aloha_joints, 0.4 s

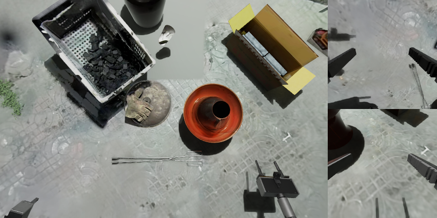R joints 112 -78 -87 -76 16 53 -8, 646 -388 195, 72 1 -69, 0 -100 -1, 92. L joints -121 -66 67 -101 3 131 -38, 418 703 381, 4 20 -98, 95 -31 -2, 92. Torso joints 44. Base. Camera 784 165 1238, 12 0 -99, 5 -100 0
[-2.119, -1.149, 1.164, -1.762, 0.045, 2.291, -0.665, 1.00, 1.953, -1.360, -1.511, -1.318, 0.285, 0.920, -0.137, 1.00, 0.044, 0.000, 0.000, 0.000]

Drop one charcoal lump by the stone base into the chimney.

[-2.119, -1.149, 1.164, -1.762, 0.045, 2.291, -0.666, 1.00, 1.953, -1.360, -1.511, -1.318, 0.285, 0.920, -0.137, 1.00, 0.044, 0.016, 0.012, -0.035]
